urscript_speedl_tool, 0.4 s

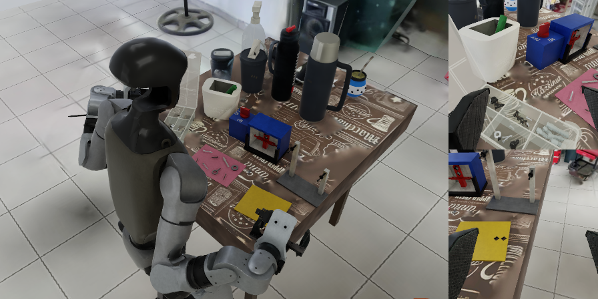R 139 708 477, 49 27 83, 85 6 -52, 82. L -192 712 913, 94 26 22, 24 -6 -97, 76. Camera 864, 0 71 70, 100 0 0

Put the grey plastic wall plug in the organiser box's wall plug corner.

speedl(in_tool([0.000, 0.000, 0.000, 0.00, 0.00, 0.00]), a=5) # right
rq_move(0) # right
speedl(in_tool([0.000, 0.033, 0.041, -0.08, -0.07, 0.05]), a=5) # left
rq_move(50) # left
